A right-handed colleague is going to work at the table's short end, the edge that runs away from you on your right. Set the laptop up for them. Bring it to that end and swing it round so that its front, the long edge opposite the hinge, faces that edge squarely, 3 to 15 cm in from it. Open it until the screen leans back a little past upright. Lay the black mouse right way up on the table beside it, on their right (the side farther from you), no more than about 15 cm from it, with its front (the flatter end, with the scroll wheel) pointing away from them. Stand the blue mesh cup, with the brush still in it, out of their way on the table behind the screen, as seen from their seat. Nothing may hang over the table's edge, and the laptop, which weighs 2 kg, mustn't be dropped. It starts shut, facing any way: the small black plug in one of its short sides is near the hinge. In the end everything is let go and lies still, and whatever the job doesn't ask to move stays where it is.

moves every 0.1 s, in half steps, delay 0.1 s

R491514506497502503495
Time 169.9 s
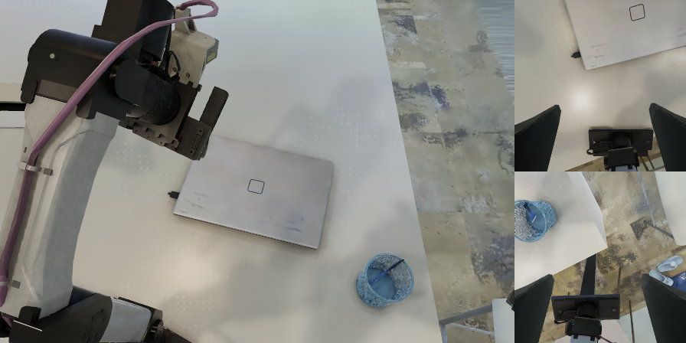C561 R590628267523589538587499450087 L469625330521588543588501453087

R483530513495502503495
R463560526490506509487
R450580538486510510489
R438596541483514513481
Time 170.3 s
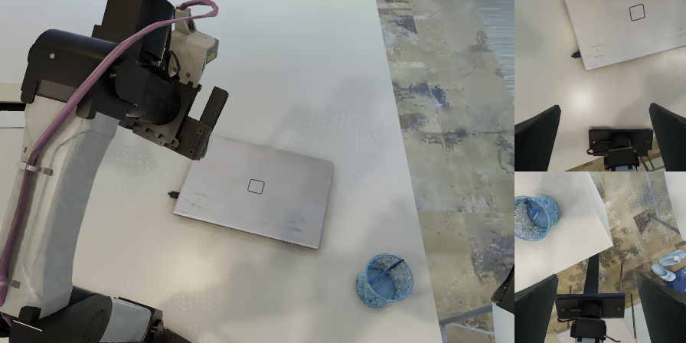C561 R585637271518593532587500450073 L469625330521588543588501453087

R435602544481520513487
R436608546478522512481
R438612547478522512488
R449600540482522511487
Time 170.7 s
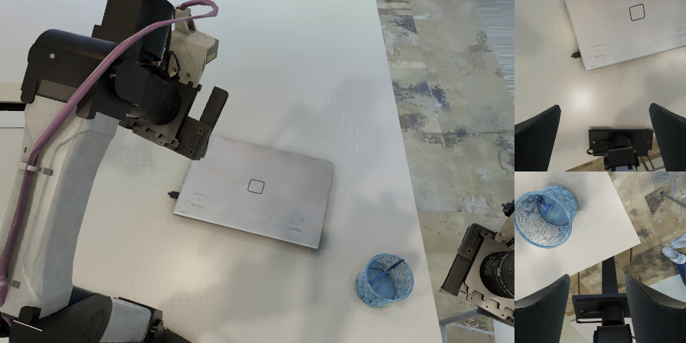C561 R573656279512597520584500446048 L469625330521588543588501453087

R457584532484520508493
R473562524491516504494
R486550516494510502500
R496534509498508501500
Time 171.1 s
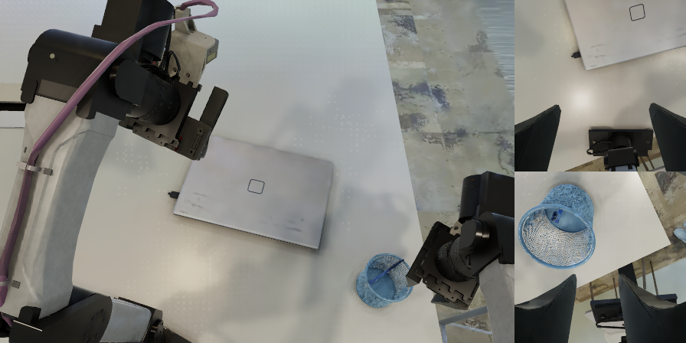C561 R568667283509599512581499441041 L469625330521588543588501453087

R500526506
R499516504
R499510504
R499506504
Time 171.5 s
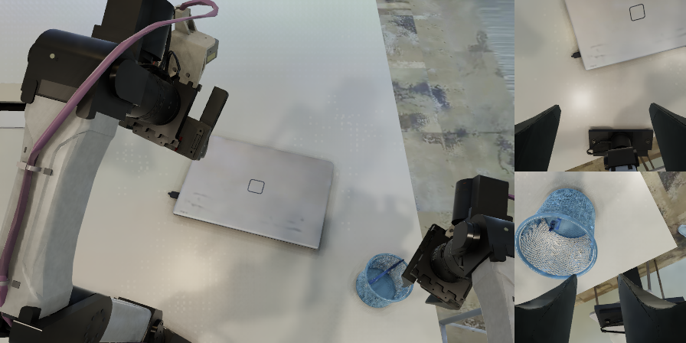C561 R568670283509599511579499439041 L469625330521588543588501453087

R499506504
R499506504
R499506504
R499506504
R499506504
R499504504
hold
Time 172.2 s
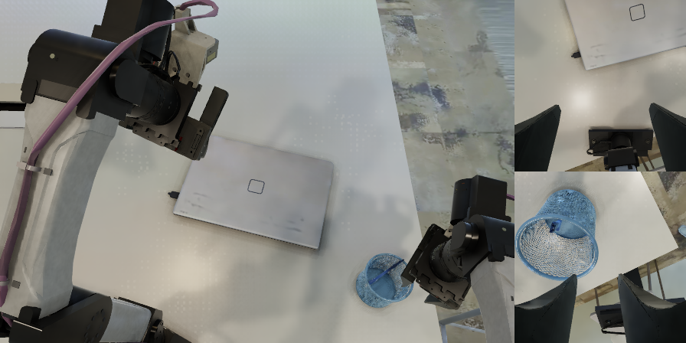C561 R568671283510599511579499438041 L469625330521588543588501453087

hold
hold
hold
R501516504
R503534505
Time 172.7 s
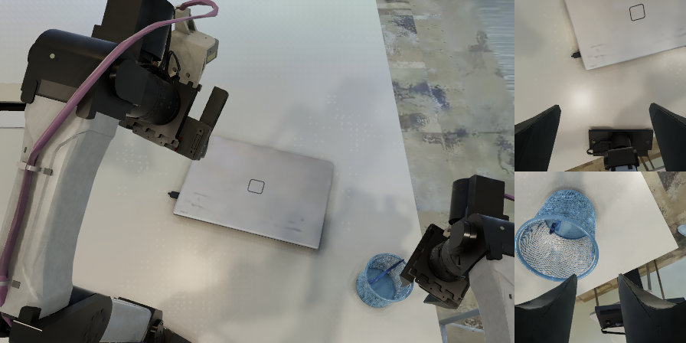C561 R568671284510599511579499438041 L469625330521588543588501453087

R502554499
R501566498
R501558496
R501548496
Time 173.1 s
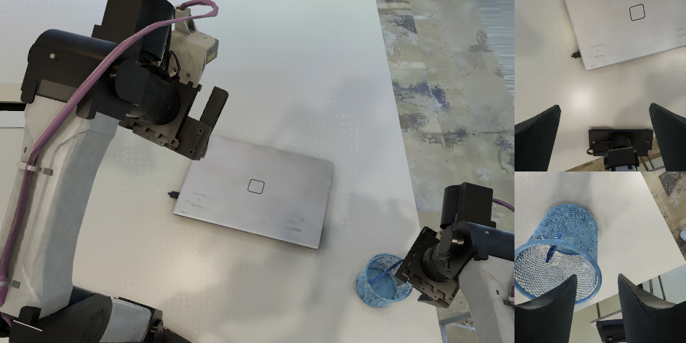C561 R568680285510599512579500438041 L469625330521588543588501453087

R501532496
R501524496
R501514496498498501460
R501506496498498501460
